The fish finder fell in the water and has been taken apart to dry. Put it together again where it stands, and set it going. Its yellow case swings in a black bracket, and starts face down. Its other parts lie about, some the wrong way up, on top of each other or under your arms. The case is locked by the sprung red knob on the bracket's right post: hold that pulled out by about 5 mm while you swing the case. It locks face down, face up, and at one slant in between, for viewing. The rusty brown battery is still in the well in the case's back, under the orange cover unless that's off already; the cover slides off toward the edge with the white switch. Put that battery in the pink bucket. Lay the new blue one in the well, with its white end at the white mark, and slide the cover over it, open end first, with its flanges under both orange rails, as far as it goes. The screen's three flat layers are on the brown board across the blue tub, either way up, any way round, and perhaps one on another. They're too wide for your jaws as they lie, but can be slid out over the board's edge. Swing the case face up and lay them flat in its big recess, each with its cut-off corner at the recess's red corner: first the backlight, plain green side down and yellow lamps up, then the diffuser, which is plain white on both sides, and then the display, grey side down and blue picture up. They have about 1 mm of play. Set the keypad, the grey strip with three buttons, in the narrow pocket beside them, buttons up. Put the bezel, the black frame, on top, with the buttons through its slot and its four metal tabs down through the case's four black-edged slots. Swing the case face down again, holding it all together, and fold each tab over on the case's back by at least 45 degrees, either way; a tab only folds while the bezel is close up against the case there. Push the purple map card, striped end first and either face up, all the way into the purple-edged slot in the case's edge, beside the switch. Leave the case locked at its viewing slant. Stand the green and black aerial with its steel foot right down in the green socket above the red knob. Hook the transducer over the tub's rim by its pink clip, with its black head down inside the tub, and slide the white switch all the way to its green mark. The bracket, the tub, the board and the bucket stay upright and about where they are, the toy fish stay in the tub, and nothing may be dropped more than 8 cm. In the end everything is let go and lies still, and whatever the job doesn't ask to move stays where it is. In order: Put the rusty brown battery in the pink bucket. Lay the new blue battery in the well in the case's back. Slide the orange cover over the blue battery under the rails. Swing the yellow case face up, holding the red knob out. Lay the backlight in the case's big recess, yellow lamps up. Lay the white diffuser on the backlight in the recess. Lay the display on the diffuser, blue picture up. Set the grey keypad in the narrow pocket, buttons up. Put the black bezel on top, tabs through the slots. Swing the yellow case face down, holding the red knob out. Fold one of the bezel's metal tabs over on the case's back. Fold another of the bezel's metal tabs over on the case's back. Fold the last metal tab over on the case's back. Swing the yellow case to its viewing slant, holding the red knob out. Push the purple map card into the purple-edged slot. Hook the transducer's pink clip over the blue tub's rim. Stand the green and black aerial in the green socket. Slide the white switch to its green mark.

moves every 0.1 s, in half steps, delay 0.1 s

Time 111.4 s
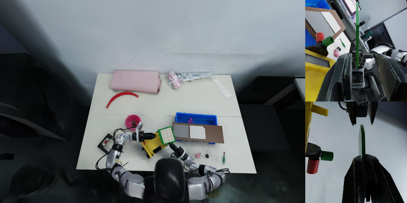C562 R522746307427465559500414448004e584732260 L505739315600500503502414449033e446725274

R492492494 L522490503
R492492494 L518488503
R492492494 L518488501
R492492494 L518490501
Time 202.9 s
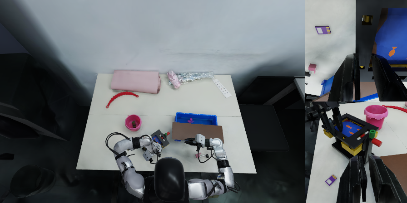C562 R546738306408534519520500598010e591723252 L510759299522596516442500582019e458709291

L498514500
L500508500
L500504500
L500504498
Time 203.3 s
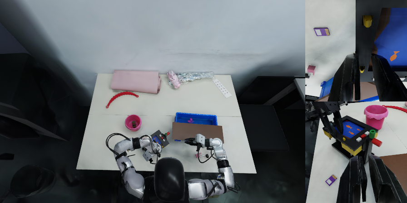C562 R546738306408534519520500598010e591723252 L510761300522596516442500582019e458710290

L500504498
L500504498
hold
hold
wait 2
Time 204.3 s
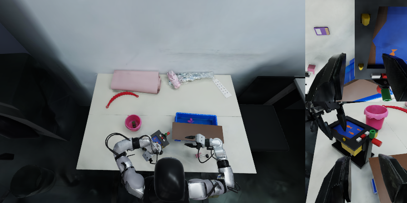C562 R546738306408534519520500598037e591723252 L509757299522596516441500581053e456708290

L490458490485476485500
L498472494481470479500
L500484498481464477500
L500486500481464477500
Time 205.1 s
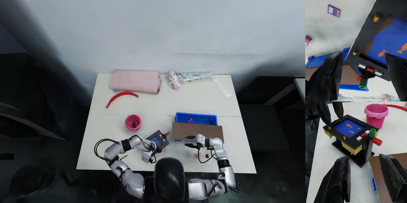C562 R546739306408534518519500598037e591722252 L507752299539592509418530549053e447706283

L500486502481462477500
L502486500483462477500
L500486502481464477500
L500486502481464477500
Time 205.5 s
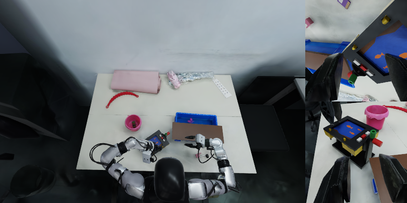C562 R546738306408534518519500598037e591722252 L506750300548587509414545526053e442707278

L498486502479464477500e481508471
L498486502479464477500e481506469
L498484504479466477500
L494484506481464479500
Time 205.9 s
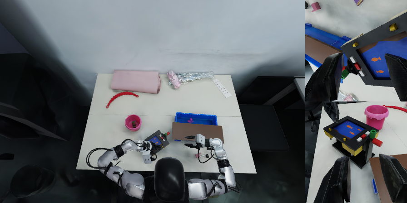C562 R546738306408534518519500598037e591721252 L505749300558581510419559498053e439708273

L494488502477466479500
L494490500475466477500
Re504488500 L494490500475466477500
Re504488502 L490492500473466479500
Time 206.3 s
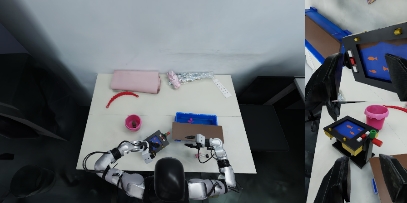C562 R546738306408534518519500598037e592721252 L504749301565575511428565475053e437707269

L490490500473468479500
L488492501471470477500
L486494503469470477500
L486494503469470477500
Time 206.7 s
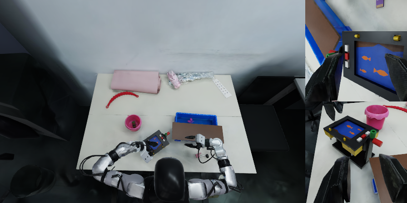C562 R546738306408534518519500598037e592720252 L502749301571569512443567452053e435705265

L484494501467470479500
L482496499467472479500
L482496499467472479500
L482496499465474478500
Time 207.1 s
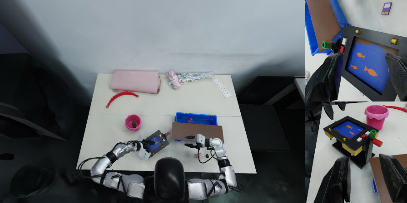C562 R546738306408534518519500598037e592720252 L499749301577563513461561431053e434704263

L480496501465474478500
L478498501463476478500
L476498499463476480500
L476498499463476478500
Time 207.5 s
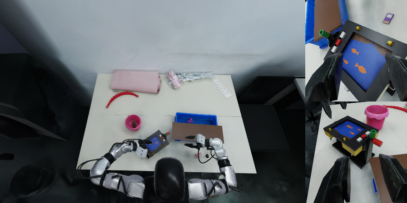C562 R546738306408534518519500598037e592720252 L495749301582556512479549415053e434704261

L474498499463478478500
L474498501463478478500
L474496501465478478500
L476498501463478476500
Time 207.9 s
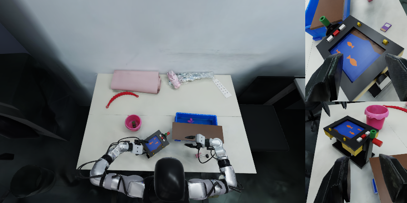C562 R546738306408534518519500598037e592720252 L491750301587548512496530405053e434705260

L474498501463478476500
L474498503463476476500
L472498503465476478500
L474498503465476478500
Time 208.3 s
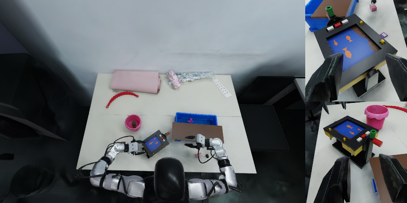C562 R546738306408534518519500598037e592719252 L486751301591538515513506401053e433707259

Re502490502 L474498503465478478500
Re502488502 L474500503463478478500e497512486
L474502503461478478500e497512486
L476498509465478478500
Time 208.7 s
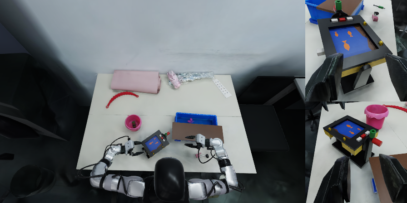C562 R546738306408534518519500598037e592719252 L483753300594530518524483404053e433708258

L478494511467478477500
L478500507465478478500
R492506508512496491500 L480504505463478478500
R485514515523490483500 L482506503461480478500
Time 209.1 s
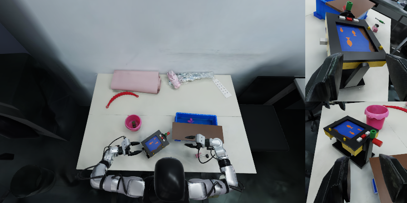C562 R546738306408534518519499598037e592719253 L480753302595522524531461413053e433710256

R477522519533486475500 L484508501461480478500
R477528517533486471500 L486510501461480476500
R477528517533486471500 L488512501463480476500
R477526517535484470500 L490512502463480476500
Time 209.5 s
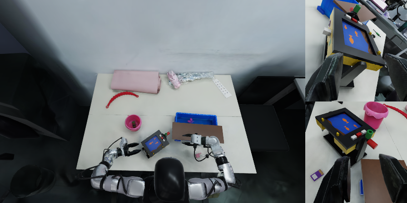C562 R542741310412543519510478597037e591721256 L479754302594515530532439428053e433712256

R477526517535484472500 L492512502461482476500
R477526519535484470500 L492512502461482476500
R475526517535484470500 L494514502461482476500
R475526519535484470500 L496514502463482476500e503526484
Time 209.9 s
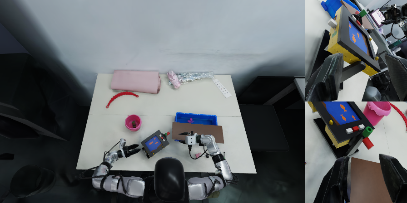C562 R537746314418553522494455589037e589723260 L479757302592508538528418450053e434716255

R475526517535484472500 L500514502463482474500e505530480
R475524519535484472500 L500510506465482476500
R477524519535484472500 L500508508467484477500
R477522519537484470500 L500512506465482476500
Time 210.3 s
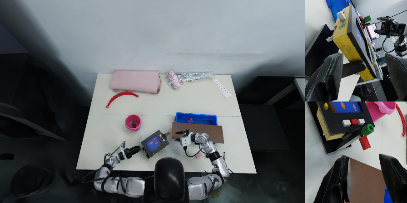C562 R534749317424560526481442579037e587724263 L480759302589504544519407469053e435721253

R475524519537484470500 L500514504463482474500
R473524519537484470500 L500516502463484474500
R469526519529486477500 L504510510469486477500
R471528519521490483500 L509506514475488481500
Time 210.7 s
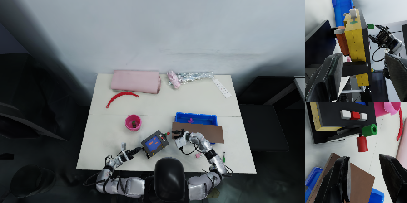C562 R529753320431565532466432564037e584726267 L481763303585501552506401491053e437726251

R473526517515494487500 L511504514479490487500
R485520513512496489500 L506502510486492491500
R486514509508498494500 L506498510494496496500
R488512509 L508496510
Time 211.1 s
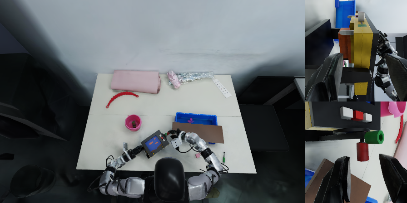C562 R526757322433566534461430559037e582728269 L484764305583500556500400500053e439731249

R486510509 L510496510e512518491
R488508509 L510494510e514522489
R488508509 L508494508
R488508507 L504498506
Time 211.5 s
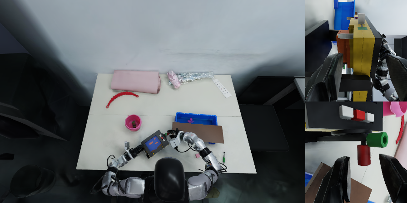C562 R524759323433566534461429559037e580729270 L486763307582500557500400500053e441733249

R488508507 L508498506
R492504506 L508496504
R494500504 L504494502e510514494
R496498502 L502494500e510512492
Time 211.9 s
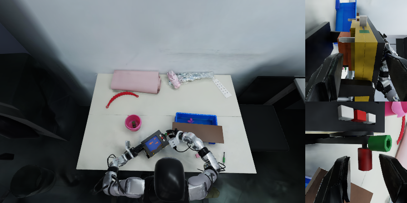C562 R523760324433566534461430559037e579729271 L487764308582501557500400501053e442735249

R494498502 L500496498
R494498502 L496498498
R494498500
hold
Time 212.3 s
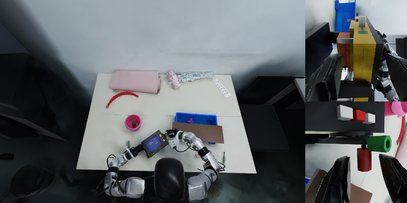C562 R523760324433566535461429559037e579729271 L487764307583501556501400501053e443736248

hold
hold
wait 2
R500500502500498500491 L498498502500498500491
R500500502500498500491 L496498502502498500491
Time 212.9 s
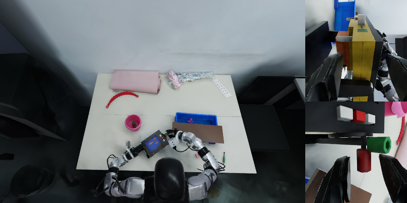C562 R522760324433566535460429558035e579729271 L487763307583500556500400501050e443736248

R500500502498500500482 L498498502502498500482
R500502500498500500482 L498498502502500500482
R500502500500500500484 L498500500500500500482
R500500502500500500488 L500500500500500500482e506506498
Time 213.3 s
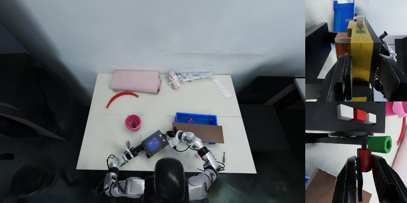C562 R522760324434567534459430558016e579729271 L487763308582500557500400500028e444736247

R506498506500500500493 L500500500500500500483e510510496
R510498508500500500493 L498500500500500500491
R510500508500502500493 L500500500500500500491
R510500508 L500500500500500500491
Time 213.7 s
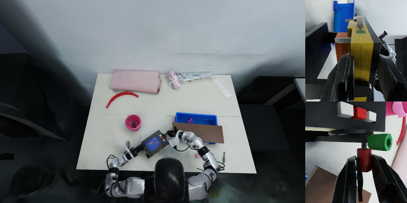C562 R523760325433567534459429558016e579729272 L487763308582500557500400500028e444737247

R512498509
R517498511 Le516516495
R517498511 Le516516493
R512498509
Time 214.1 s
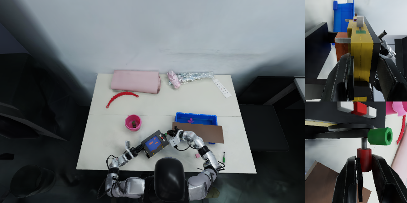C562 R524760326433566533459429557016e579728272 L487763308582500557499400500028e445738246

R512500507
R512498507
R512498507
R512498507
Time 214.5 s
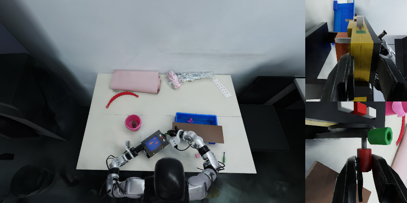C562 R524760326432566533459429557016e579728272 L487763308582500557500400500028e446739246

R512498507
R510498508
R510498508
R510498508
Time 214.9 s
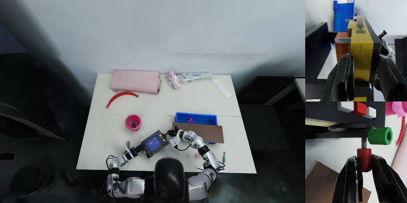C562 R524760326432566533459429557016e579728272 L487763308582500557500400500028e446739246

R510498508
R510498508
R510498506
R510498506
R510498508500504498485 L500496500512500509490
R510498508 L500492500525500519490
R510498508 L502488498535500524490
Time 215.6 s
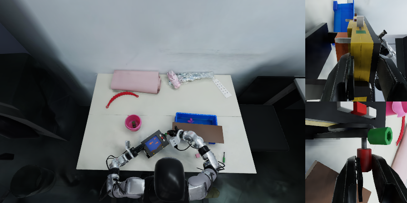C562 R524760326432566533459429557016e579728272 L487762308582500557504400494028e446739245

R510498508 L502488498539500528490
R508498506 L502486498541500528490
R506498504 L504488496541502528490
R506498504 L504488496539502528490
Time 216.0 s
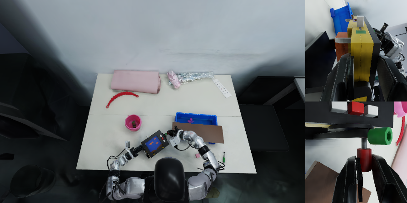C562 R524760326433566533459429558016e578728272 L487760307582500557519406472028e446738242

R506498504 L504488494539500528490
R506498504 L506488494539500528490
R506498504 L506490494541500528490
R506498504 L506490494541500528490
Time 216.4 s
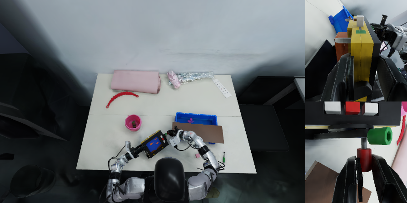C562 R524760326433566533459430558016e579728272 L488759306582500557533419452028e446738238

R506498504 L506490494541500528490
R506498504 L506492492541500528490
R506500504 L508492492541500528490
R506500504 L508492492541500530490
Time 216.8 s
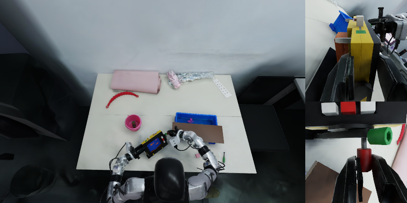C562 R524760326433566533459430558016e579728272 L489757305582500557546441433028e448739235

R506500504 L508494492541500530490
R506500504 L508494490541500528490
R504500504 L508494490543500528490
R504500504 L508496490543500528490
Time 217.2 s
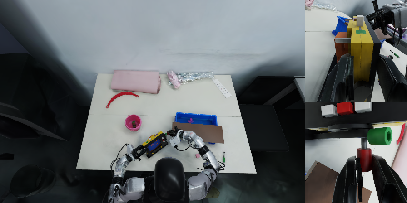C562 R524760326433566533459430558016e579728272 L490756303582501557553463424028e449739233

R506500504 L508498490541500528490
R504500504 L508498490541500528490
R504498504 L510500490541498528490
R504498504 L509500488541500530490
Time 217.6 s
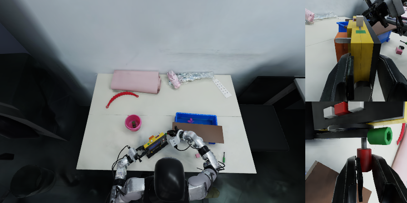C562 R524760326433566533459430558016e579728272 L491756302583500556556491418028e452740231

R504498504 L509502488541500528490
R504500504 L509502488541500528490
R504500504 L509504488541500528490
R504500504 L509506488541500528490
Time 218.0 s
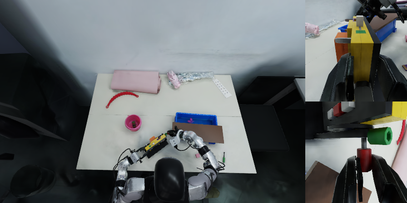C562 R524760326433566533459430558016e579728272 L492756300582501557555520419028e455742230

R504498504 L507506488541500528490
R504498504 L508508490539500528490
R504498504 L508508490539500528490
R504498504 L508510490539500528490
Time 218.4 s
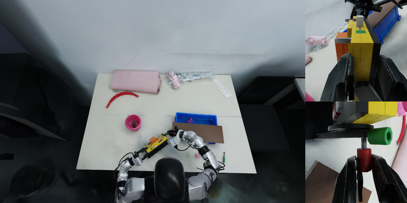C562 R524760326433566533459430558016e579728272 L493757298582501557550548427028e458744230

R502498504 L508510490539500526490
R502498504 L508510490539500526490
R504498504 L506512492537500526490
R504500504 L506512492537500526490
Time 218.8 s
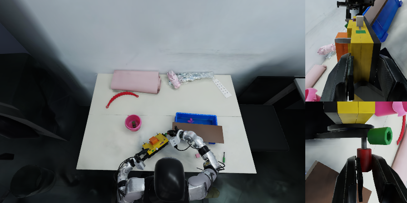C562 R524760326433566533459430558016e579728272 L494758297582501557540571442028e461746231

R504498504 L506514492537500526490
R504498504 L504514494539500526490
R504498504 L504514494537500526490
R504500504 L504514494537500524490
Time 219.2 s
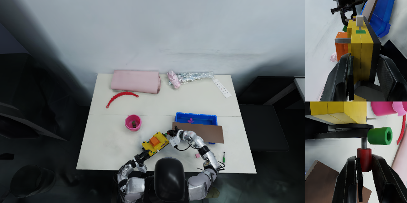C562 R524760326433566533459430558016e579728272 L495760296582501557524590463028e466748234

L502516494537500526490
L502516494537500526490
L502516496537500526490
L502516496537500526490
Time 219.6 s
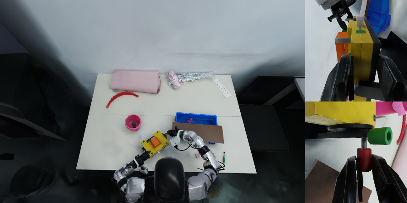C562 R524760326433566533459430558016e579728272 L496762295582501557510598485028e467749234

L502514498539502528490e471484471
L502510498527502519490e473486477
L502504498514500509490
hold
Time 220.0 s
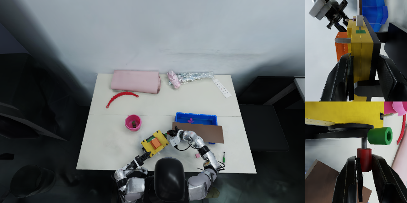C562 R524760326433566533459430558016e579728272 L495763295582501557499600499028e465747232

hold
hold
hold
hold
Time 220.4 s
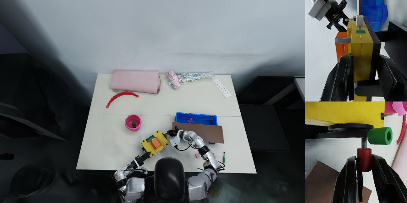C562 R524760326433566533459430558016e579728272 L495763295582501558499600500028e465747232

hold
hold
R498498500502500500523
R496498498502500500523
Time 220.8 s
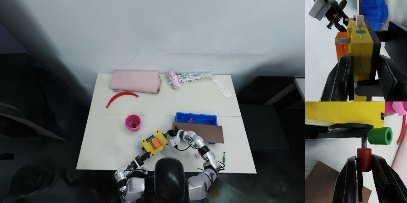C562 R525760326434567534459430558019e579728271 L495763295582501558499600500028e465747232

R514482489500498500518
R515468469498490502500
R513464469496482492500
R495468472493474484500
